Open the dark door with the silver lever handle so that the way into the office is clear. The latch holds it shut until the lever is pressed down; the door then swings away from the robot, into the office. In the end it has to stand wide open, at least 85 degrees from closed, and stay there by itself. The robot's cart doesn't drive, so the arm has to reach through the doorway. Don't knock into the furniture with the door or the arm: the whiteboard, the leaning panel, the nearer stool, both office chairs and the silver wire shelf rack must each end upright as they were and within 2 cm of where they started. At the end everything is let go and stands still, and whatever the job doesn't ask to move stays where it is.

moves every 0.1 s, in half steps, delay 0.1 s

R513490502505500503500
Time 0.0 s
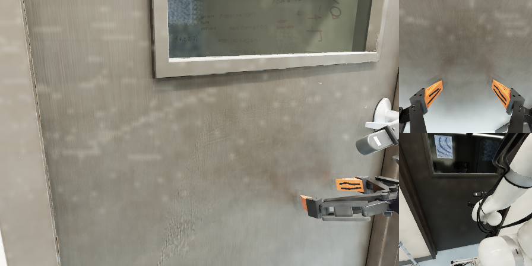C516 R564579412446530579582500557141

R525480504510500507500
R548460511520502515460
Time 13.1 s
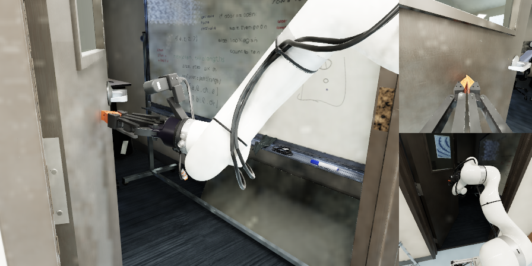C516 R435544454409490539539501592004

R430496484500490500500
R430496482500492500500
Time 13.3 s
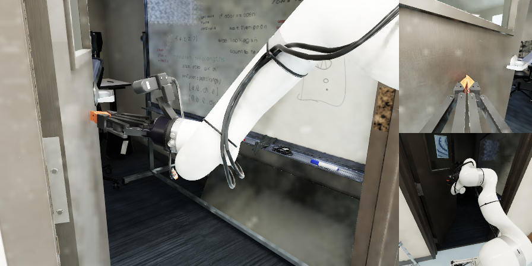C516 R428544453407490536536501593004

R431496480501492498500
R432496479501492498500
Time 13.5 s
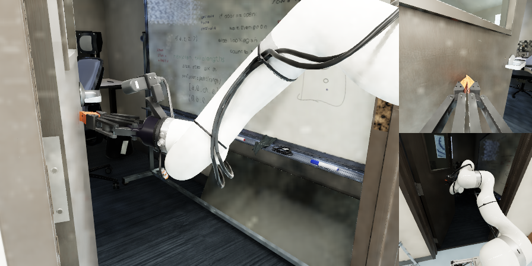C516 R421544452406490534534501594004

R432496479500492500500
R432496474500490500500
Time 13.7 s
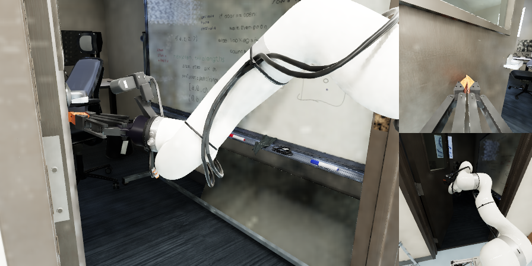C516 R415544450405491531531501595004

R433496472500490500500
R438494472500492500500
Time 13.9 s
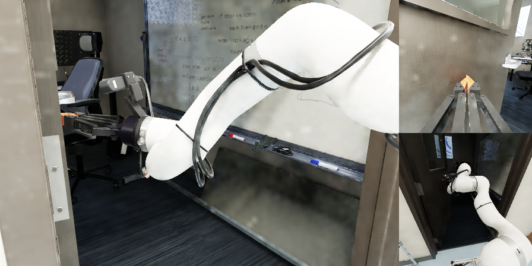C516 R408544448404492528528501596004

R442494473500494500500
R449494476500494500500
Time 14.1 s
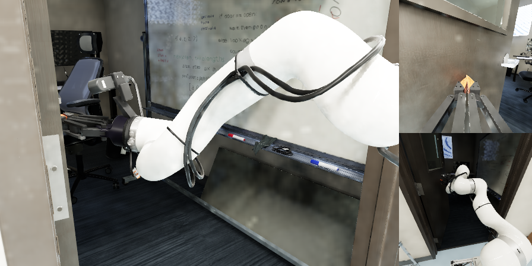C516 R402544445404492526526501597004

R456494477500494500500
R462494483500494500500
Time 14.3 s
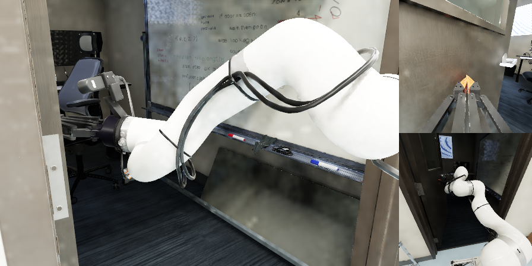C516 R396544442403493523523501597004

R467494485
R474496489502498501500
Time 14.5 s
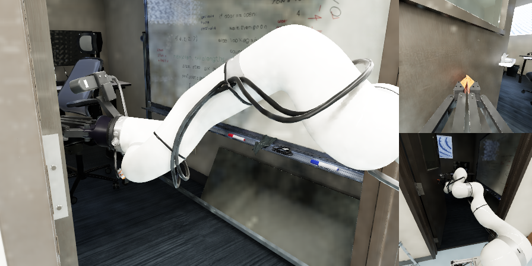C516 R393544441403493521521501598004

R478494486500496500500
R501498494500500500500
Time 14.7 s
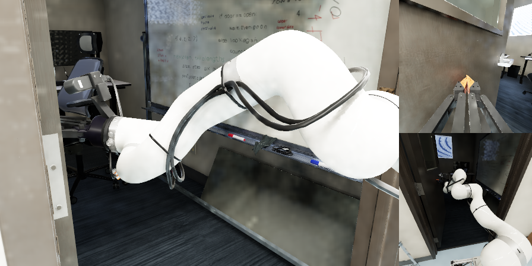C516 R391544439402493520520501598004

R518494496
R548498489498506499540
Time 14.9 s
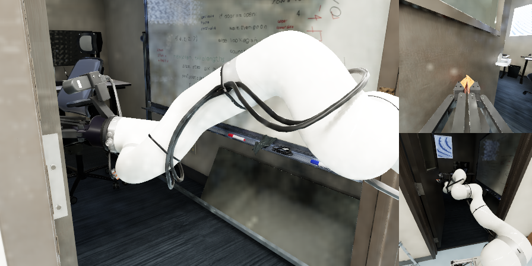C516 R391543439402492521521500598004

R576502487499510497540
R605502480497512496540
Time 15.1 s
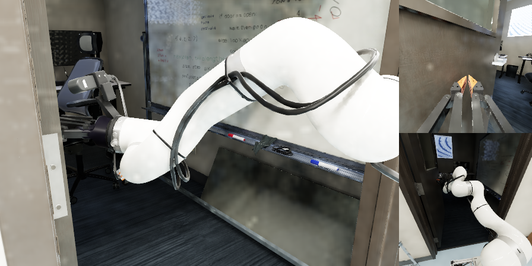C516 R397542438403492523523500597027

R625510481496514495540
R632512480497514496540
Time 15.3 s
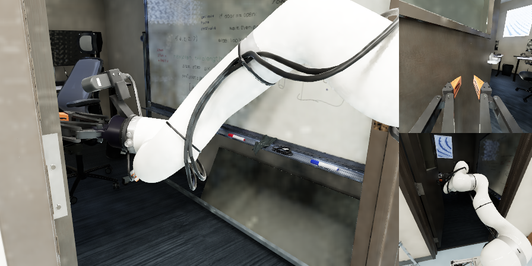C516 R408542436404493528528500596056

R634514479498516495540
R616512481498514495540
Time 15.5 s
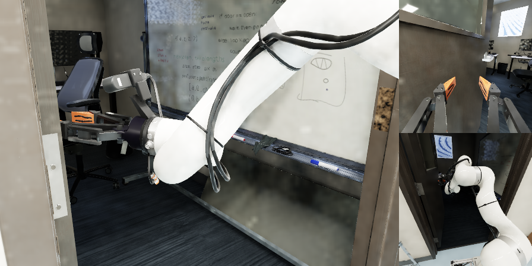C516 R424543433406495534534500594092

R595506481497510496540
R564508493496508498533
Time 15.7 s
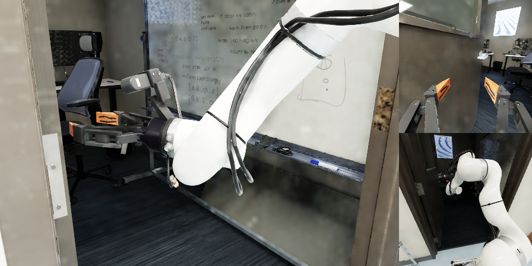C516 R432543431407495537537500593115

R542504497498506499518
R521504499500502500507
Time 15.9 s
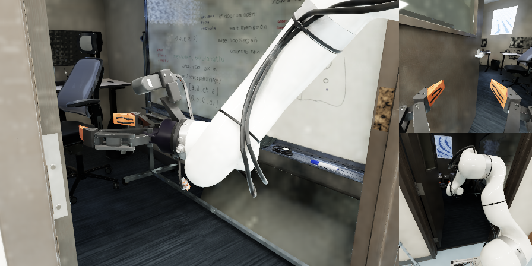C516 R437543430408496539539501592137

R510500503
R504500505
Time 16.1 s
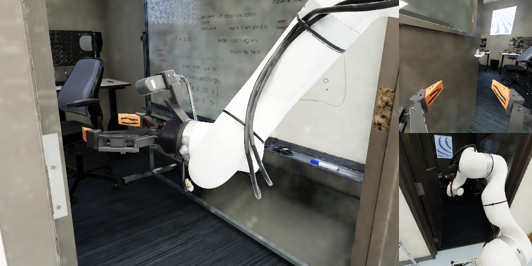C516 R439543430408496540540500592140

R503500504
R503500504
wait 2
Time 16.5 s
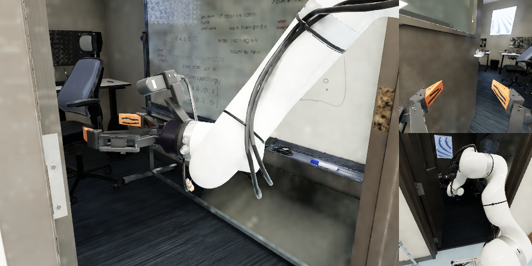C516 R439543430408496540540500592140

hold
hold
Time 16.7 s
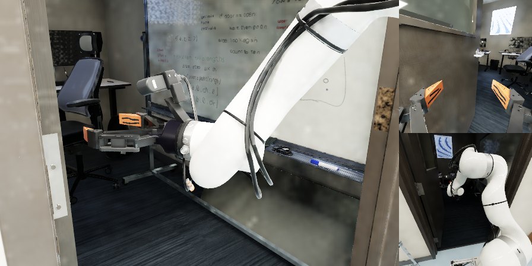C516 R439543430408496540540500592140

hold
hold
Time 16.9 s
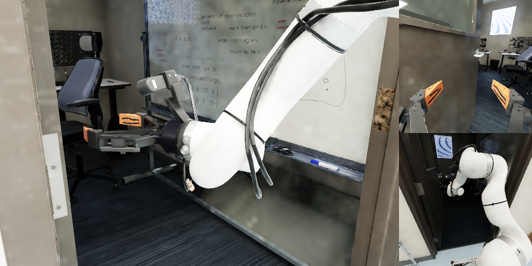C516 R439543430408496540540501592140

hold
hold
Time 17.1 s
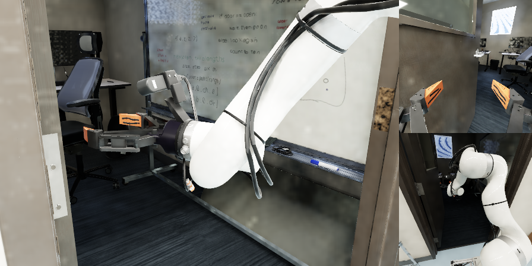C516 R439543430408496540540501592140

hold
hold
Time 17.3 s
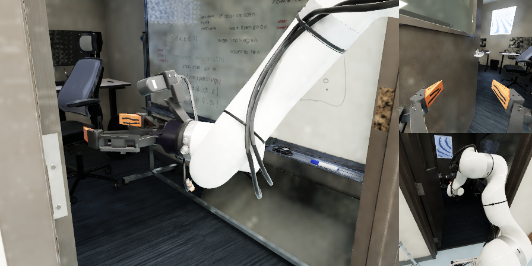C516 R439543430408496540540501592140

hold
hold
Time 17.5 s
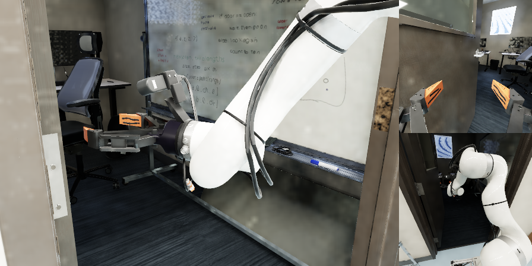C516 R439543430408496540540501592140

hold
hold
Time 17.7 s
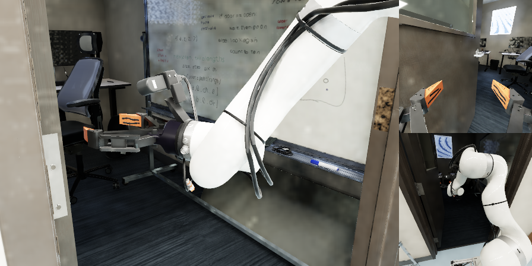C516 R439543430408496540540501592140

done
